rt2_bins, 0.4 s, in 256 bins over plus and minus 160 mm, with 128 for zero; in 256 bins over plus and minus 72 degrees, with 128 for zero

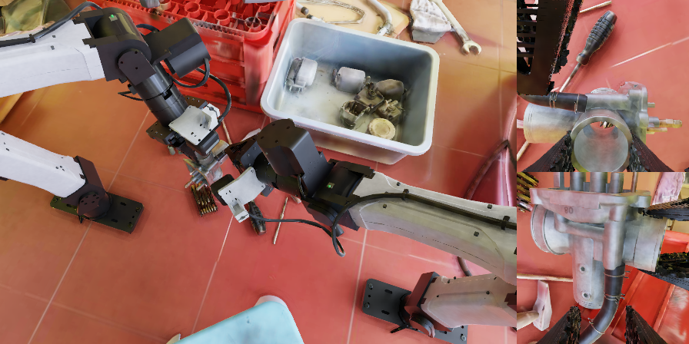R 149 70 166, 30 78 -55, 19 52 83, 30. L 131 132 174, -19 -46 -87, -93 36 2, 33. Camera -113 -59 728, 39 12 -91, 31 -95 1

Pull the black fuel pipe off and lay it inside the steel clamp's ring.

0 131 135 123 128 128 128 170 128 128 128 128 128 128 255
